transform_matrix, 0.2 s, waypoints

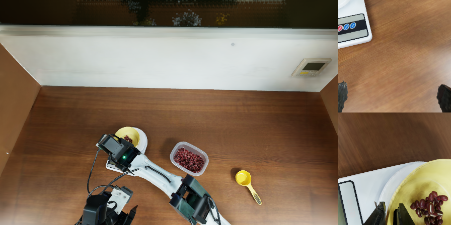R 369 262 78, 49 36 -79, 83 -48 29, 6. L 146 188 136, 56 -30 -77, -47 -88 1, 90. Camera 67 19 941, 50 2 -87, 4 -100 0
right matrix: 0.276 0.829 0.487 0.369 0.799 -0.479 0.363 0.262 0.534 0.289 -0.795 0.078; gripper: 0.006
left matrix: 0.684 -0.468 0.559 0.146 -0.358 -0.884 -0.302 0.188 0.635 0.006 -0.772 0.136; gripper: 0.090

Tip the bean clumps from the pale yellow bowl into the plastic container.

right matrix: 0.272 0.826 0.493 0.369 0.794 -0.482 0.370 0.262 0.544 0.291 -0.787 0.086; gripper: 0.000
left matrix: 0.685 -0.467 0.559 0.145 -0.358 -0.884 -0.300 0.188 0.634 0.005 -0.773 0.136
